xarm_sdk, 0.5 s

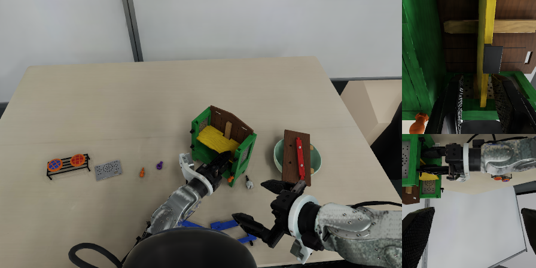R 220 -103 237, 55 57 -62, -70 71 3, 81. L 396 -84 112, 76 -65 -1, 1 0 100, 27. Camera 19 2 671, 63 -3 -78, -2 -100 2
right.set_servo_cartesian([220.5, -103.3, 237.1, 177.3, 51.9, -137.4])
right.set_gripper_position(838)
left.set_servo_cartesian([396.4, -83.6, 111.8, 90.6, 0.3, 49.3])
left.set_gripper_position(275)

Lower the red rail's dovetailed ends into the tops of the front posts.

right.set_servo_cartesian([219.8, -103.1, 236.8, 158.2, 57.4, -152.5])
right.set_gripper_position(754)
left.set_servo_cartesian([376.6, -66.0, 118.0, 89.9, -0.9, 49.4])
left.set_gripper_position(278)
